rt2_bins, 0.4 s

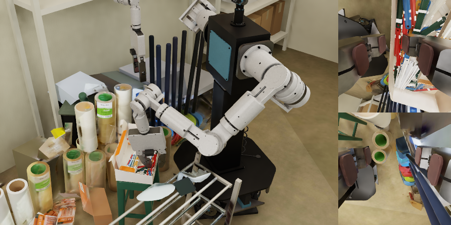R 352 -445 661, -2 0 -100, -2 -100 0, 101. L 440 100 460, -23 -22 -95, 90 -42 -13, 47. Camera 862 1478 1755, -28 -78 -56, -94 34 0

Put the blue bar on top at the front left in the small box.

0 128 128 128 128 128 128 0 127 128 127 128 128 128 139
